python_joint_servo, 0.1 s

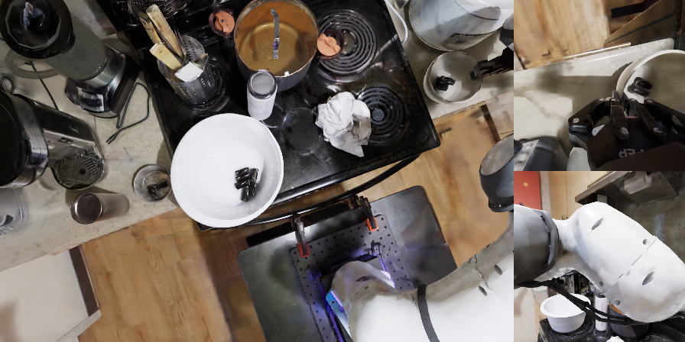R joints -47 51 -9 -81 16 128 -51, 429 -561 26, 4 12 -99, 23 97 13, 7. Camera 351 167 916, 6 -3 -100, -37 -93 0
arm.servo_j([-0.825, 0.894, -0.158, -1.415, 0.275, 2.227, -0.885])
arm.gripper.move(0.007)

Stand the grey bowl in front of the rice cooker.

arm.servo_j([-0.822, 0.912, -0.162, -1.387, 0.270, 2.216, -0.871])
arm.gripper.move(0.000)
